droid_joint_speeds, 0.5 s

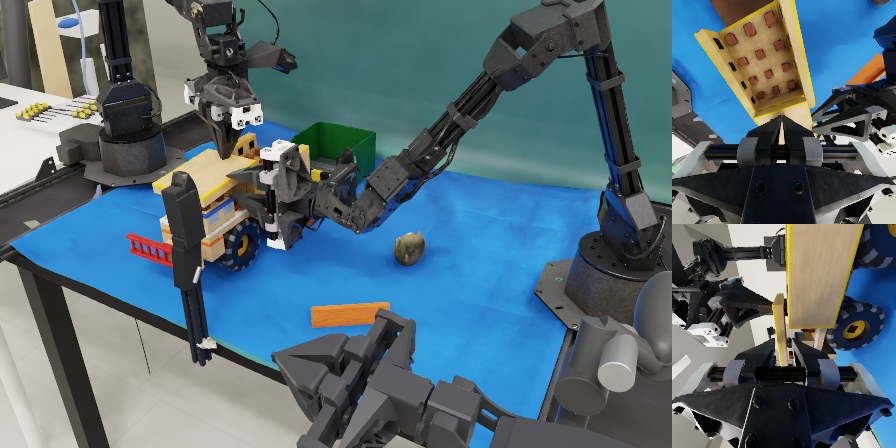R joints 30 24 27 37 -57 68, -181 50 162, 0 100 -1, 0 -1 -100, 24. L joints -20 7 2 0 81 -89, -135 105 187, -1 0 -100, -35 -94 0, 0. Camera -777 -448 546, 75 42 -51, 49 -87 0

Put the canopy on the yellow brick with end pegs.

[0.04, -0.05, 0.10, 0.03, -0.06, 0.01, 0.62, 0.00, 0.00, 0.00, 0.00, 0.00, 0.00, 1.00]
